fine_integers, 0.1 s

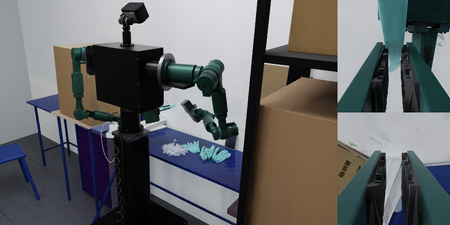R 502 47 243, 60 75 -27, 31 -53 -79, 12. L 375 103 284, 69 -69 20, -7 -34 -94, 10. Camera -1037 -1085 920, 72 60 -34, 64 -77 0
50238,4697,24336,-19450,570,-8814,1157,37538,10282,28446,-9114,15256,-21084,950

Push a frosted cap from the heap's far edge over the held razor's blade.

50770,5555,28125,-17992,3158,-8475,634,38676,8847,27732,-9184,15213,-21172,0
